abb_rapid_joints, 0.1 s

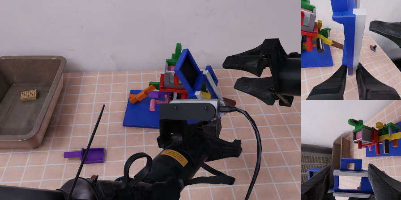R joints 4 78 -49 81 44 -31, 350 -130 248, 56 72 -41, 1 -50 -87, 53. L joints -63 101 -51 -45 -37 2, 295 -87 171, 76 -58 -31, -42 -79 45, 15. Camera 14 18 543, 68 2 -73, -1 -100 -3
T_ROB_R: MoveAbsJ [3.6,78.0,-49.0,80.9,43.7,-30.9], vmax, fine, tool0;
T_ROB_R: g_MoveTo 53.0;
T_ROB_L: MoveAbsJ [-62.9,101.3,-50.6,-45.4,-36.7,1.6], vmax, fine, tool0;
T_ROB_L: g_MoveTo 14.8;

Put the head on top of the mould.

T_ROB_R: MoveAbsJ [-5.3,83.4,-54.4,75.6,52.1,-49.0], vmax, fine, tool0;
T_ROB_R: g_MoveTo 56.5;
T_ROB_L: MoveAbsJ [-60.7,102.3,-52.4,-41.6,-37.3,-7.2], vmax, fine, tool0;
T_ROB_L: g_MoveTo 0.0;
